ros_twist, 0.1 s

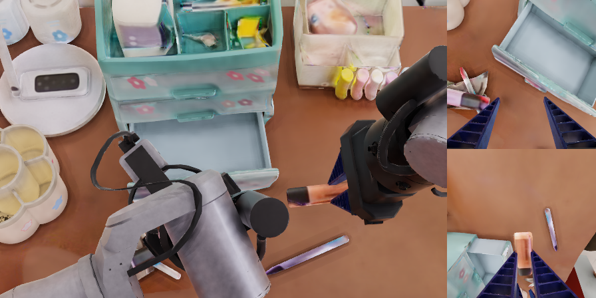R 428 -145 104, 17 18 -97, -98 0 -17, 21. L 437 55 78, 49 11 -87, 53 -83 19, 68. Camera 143 38 859, 43 -5 -90, -11 -99 0

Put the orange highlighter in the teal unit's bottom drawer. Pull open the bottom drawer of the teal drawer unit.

right_twist: {linear: {x: 0.067, y: 0.095, z: -0.001}, angular: {x: -0.08, y: -0.16, z: -0.03}}
right_gripper: {position: 0.000}
left_twist: {linear: {x: -0.048, y: 0.099, z: 0.011}, angular: {x: -0.54, y: 0.42, z: 1.13}}
left_gripper: {position: 0.068}
